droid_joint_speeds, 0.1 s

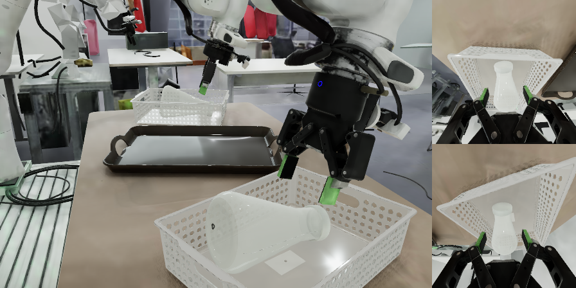R joints 10 27 0 -86 -1 93 0, 590 -315 91, -32 -7 -95, 19 -98 0, 82. L joints -8 32 9 -79 0 92 18, 622 417 90, -31 9 -95, -27 -96 0, 81. Camera 343 -731 327, 26 91 -33, 96 -27 0

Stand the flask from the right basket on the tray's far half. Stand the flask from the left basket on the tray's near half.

[-0.01, 0.06, -0.01, 0.08, 0.00, -0.03, 0.00, 0.01, 0.02, 0.06, 0.00, 0.08, 0.00, -0.03, 0.01, 0.01]
